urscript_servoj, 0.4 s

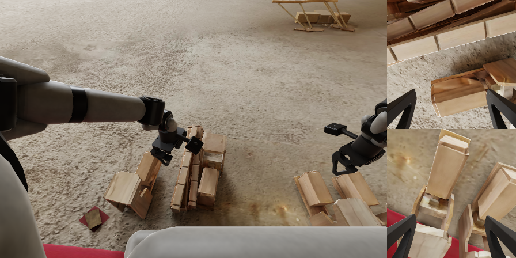R joints -33 78 -42 -105 48 66 -24, 397 -413 230, 0 -1 -100, 42 -91 1, 74. L joints -67 39 -88 -92 -3 21 -55, 462 135 208, -2 -1 -100, -91 41 1, 77. Torso joints 14. Base. Camera 65 60 740, 70 0 -71, 0 -100 0
servoj([-0.5756, 1.3611, -0.7375, -1.8362, 0.8292, 1.1439, -0.4114]) # right
rq_move(45) # right
servoj([-1.1711, 0.6869, -1.5421, -1.6137, -0.0604, 0.3719, -0.9588]) # left
rq_move(36) # left
set_torso([0.014])
set_base([0.000, 0.000, 0.0000])

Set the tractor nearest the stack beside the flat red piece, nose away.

rq_move(42) # right
servoj([-1.2072, 0.6018, -1.5615, -1.6046, -0.3309, -0.0247, -1.0257]) # left
rq_move(37) # left
set_base([0.000, 0.000, -0.0006])
